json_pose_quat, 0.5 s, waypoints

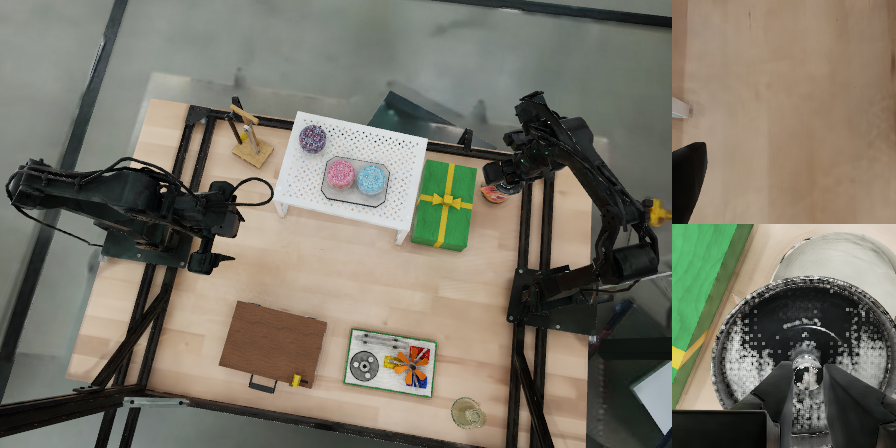R 256 -348 144, 3 4 -100, 38 -92 -3, 11. L -6 242 219, -1 -47 -88, -100 3 0, 79. Camera -198 -5 1147, 27 4 -96, 16 -99 0
{"right": {"position": [0.256, -0.348, 0.144], "rotation": [0.018, -0.980, -0.195, -0.017], "gripper": 0.011}, "left": {"position": [-0.006, 0.242, 0.219], "rotation": [0.174, 0.676, -0.696, 0.169], "gripper": 0.079}}

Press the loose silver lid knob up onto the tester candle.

{"right": {"position": [0.263, -0.355, 0.138], "rotation": [0.001, -0.983, -0.185, -0.003], "gripper": 0.000}, "left": {"rotation": [0.174, 0.676, -0.695, 0.170], "gripper": 0.080}}
